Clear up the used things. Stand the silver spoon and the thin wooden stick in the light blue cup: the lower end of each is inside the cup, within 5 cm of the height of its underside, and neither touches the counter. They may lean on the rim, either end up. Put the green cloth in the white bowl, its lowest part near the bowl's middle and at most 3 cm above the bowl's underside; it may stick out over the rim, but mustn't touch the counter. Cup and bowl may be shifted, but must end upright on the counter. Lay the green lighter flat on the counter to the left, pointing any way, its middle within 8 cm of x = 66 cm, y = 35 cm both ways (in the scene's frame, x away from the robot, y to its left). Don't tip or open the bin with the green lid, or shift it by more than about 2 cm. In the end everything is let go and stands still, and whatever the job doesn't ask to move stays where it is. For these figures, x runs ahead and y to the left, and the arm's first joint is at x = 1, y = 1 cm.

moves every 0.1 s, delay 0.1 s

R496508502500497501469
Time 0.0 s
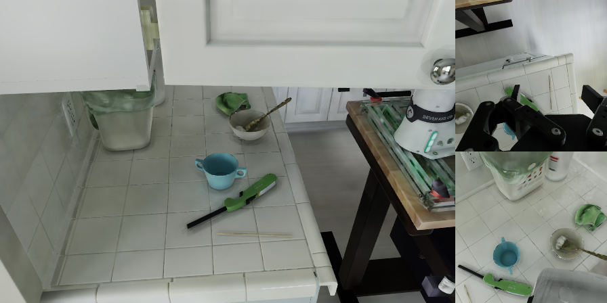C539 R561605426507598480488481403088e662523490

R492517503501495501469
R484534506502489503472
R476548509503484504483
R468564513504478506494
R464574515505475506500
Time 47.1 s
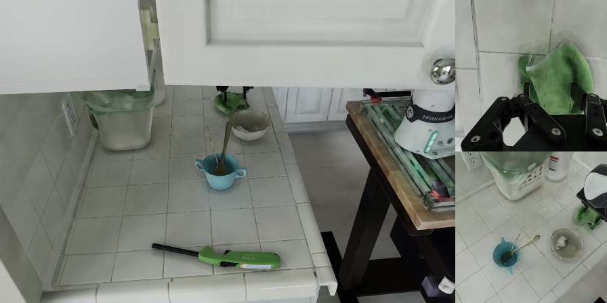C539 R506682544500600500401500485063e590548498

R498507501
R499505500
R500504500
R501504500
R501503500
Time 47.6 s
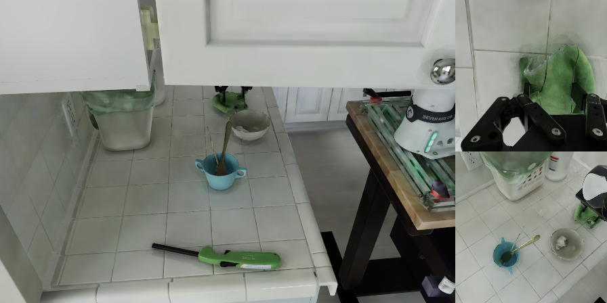C539 R505683544500600500401500485063e589548498

R501503500
R501503500
R501503500
R501503500
R501502500
R501502500
R501502500
R501502500
R501502500
R501502500
R501502500
R501502500
R501502500
R501502500
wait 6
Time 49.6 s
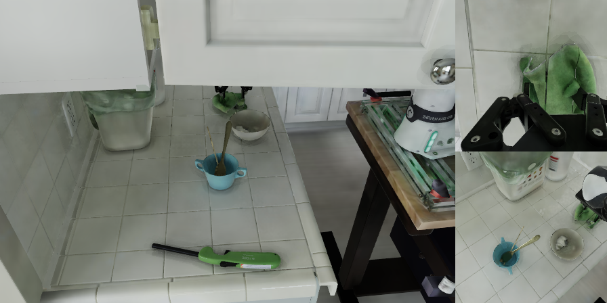C539 R505684544500600500401500485063e589549498

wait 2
R501501500500500500460
R501501500500500500460
R501502499500500500460
R505505498499500499460
R511509497499501498461
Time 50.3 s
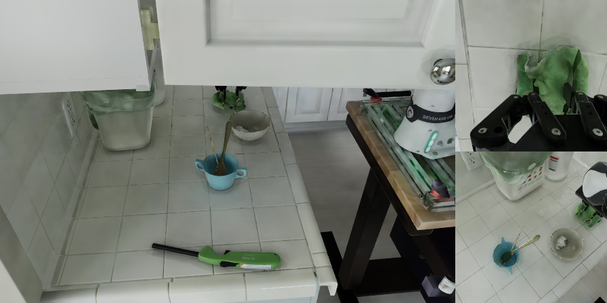C539 R503682545498600500401498485039e589549498

R512510497499500497462
R512510497499500497462
R512510497
R512510497
R512510497
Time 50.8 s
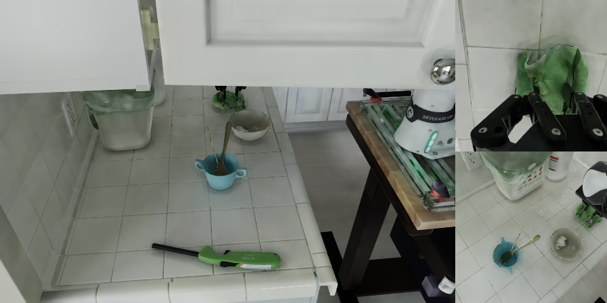C539 R503682545497600500401497485038e589548498

R512510497
R512510497
R512510497
R512510497
R512509497
R512502497
R513495497
R512481490498499497490
R511467484496497496490
R507456464491492494490
R501446446486488493490
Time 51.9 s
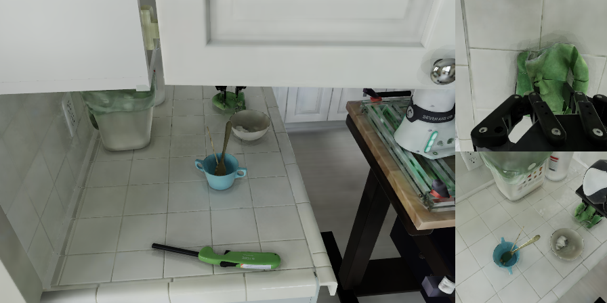C539 R503679542499600497401499483037e590547498

R498441431483485493490
R498440425481484494490
R507443424480484495490
R515446426479484495490
R529447431479485495490
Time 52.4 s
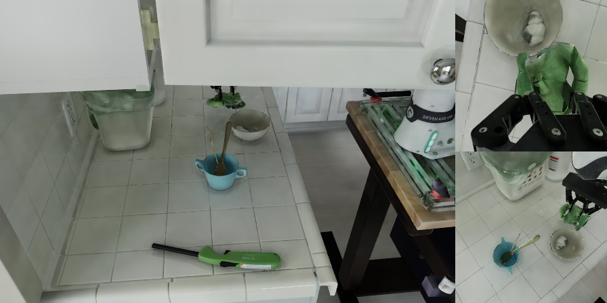C539 R500664515508597476407499464037e595543497

R539447435478485495490
R548451446480488496490
R554456456482490497490
R555464469486493497490
R554470476488494497490
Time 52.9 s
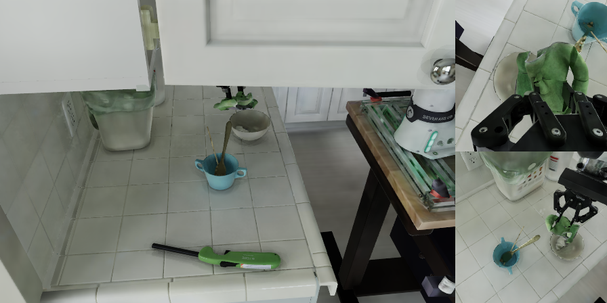C539 R510652495517588455413492451037e600538497

R543476485492496497490
R533481490495498498490
R525484494498499498490
R521485495
R519485495
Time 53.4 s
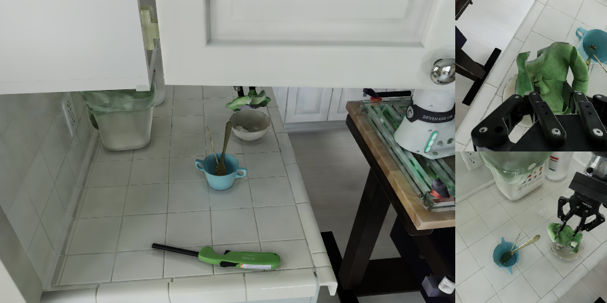C539 R516649493519585451415489449037e605535497

R518485496
R516486497
R512489499
R507493501
R503498502
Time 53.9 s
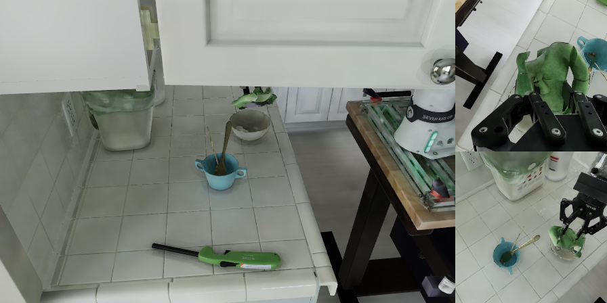C539 R520645491520584449415489449037e608533497

R501502503
R499504503
R498504503
R497503502
R496502501
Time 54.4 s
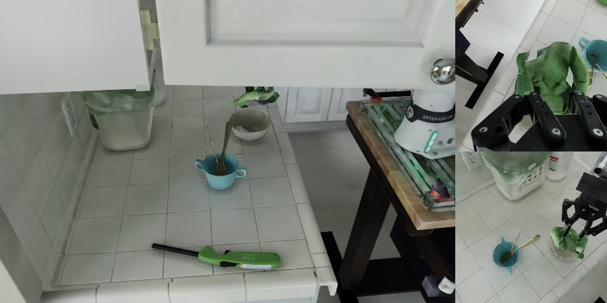C539 R521645491520584450415490449037e610532497

R496502501
R496502500
R496502500
R496501500
R496501500
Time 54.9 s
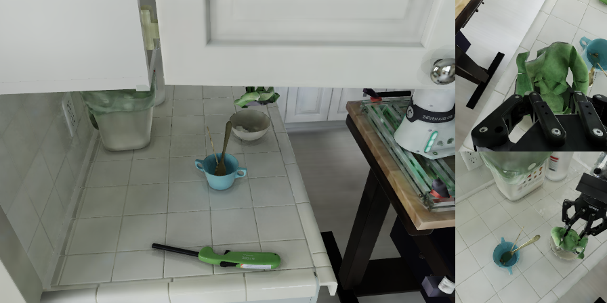C539 R521646492521584450415491449037e609532497

R497500500
R498500500
hold
hold
hold
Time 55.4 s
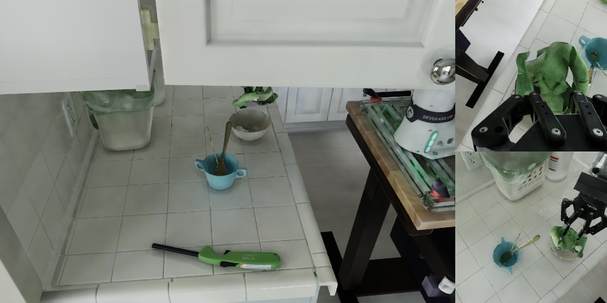C539 R520646492521584451415491449037e608533497

hold
R501507498
R501515496
R502527493
R502536491
R502540491500500502490
R502539491501500503490
R502533492501499504490
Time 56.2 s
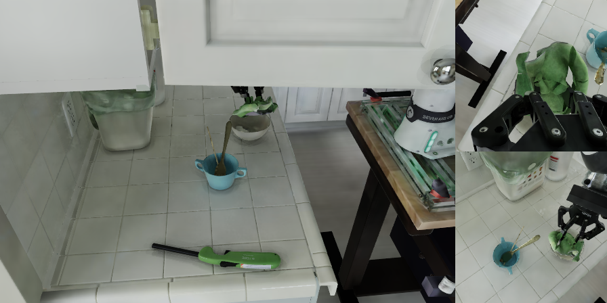C539 R521657491522585453415494448036e604535496

R502527493501499504490
R502522494502499504490
R502519495502500504490
R503513496501500504490
R503508496500500503490
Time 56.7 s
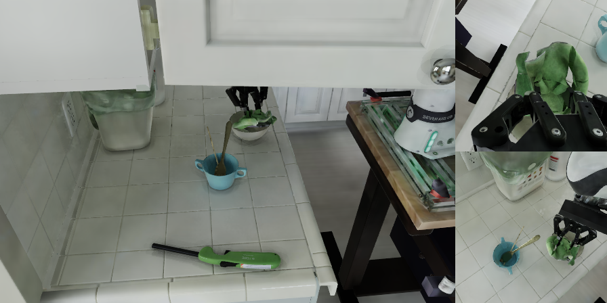C539 R521665490522587457415495448036e601537495

R503504497
R503502497499500503490
R503502497499500503490
R503502497
R503501497
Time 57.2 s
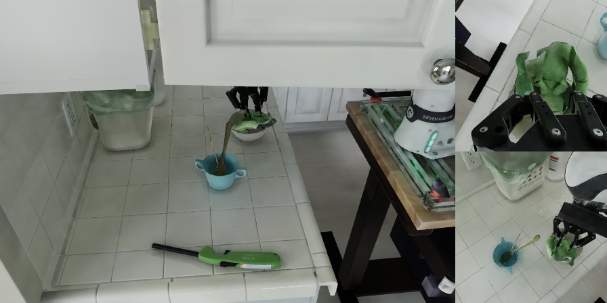C539 R521667490521588458415495448036e601537494

R503499497
R502497498
R502496499
R501496500
R500497500
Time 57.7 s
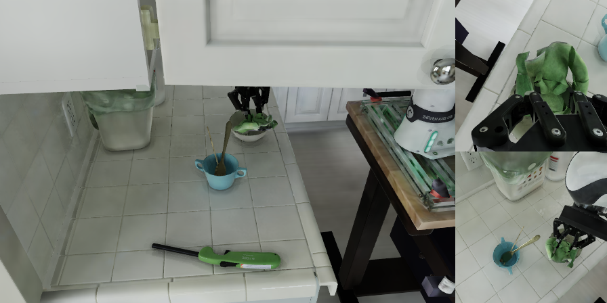C539 R522667489519588457415493448036e602537494

hold
hold
hold
hold
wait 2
R500501500500500499514
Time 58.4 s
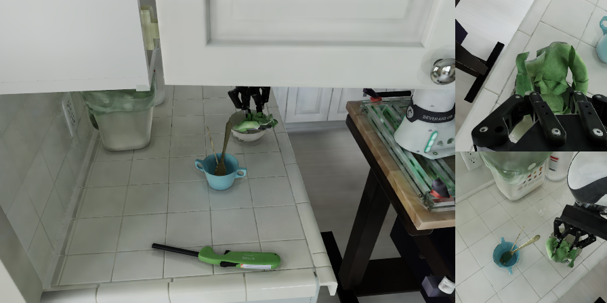C539 R522666489519588456415492448036e603536495

R500501500500500499512
R500501500500500499512
R500501500500500499506
hold
hold
